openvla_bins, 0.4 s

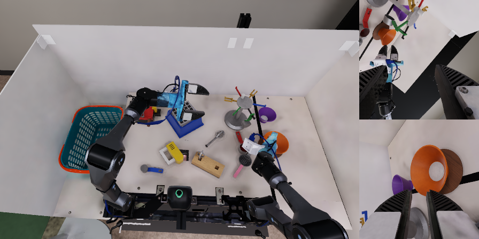R 423 109 868, 52 -20 83, -21 91 35, 24. L 99 -67 765, 96 4 29, 15 -92 -36, 74. Camera 1077, -1 -50 -86

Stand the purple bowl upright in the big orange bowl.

135 87 158 158 73 161 69 128 128 128 128 128 128 198
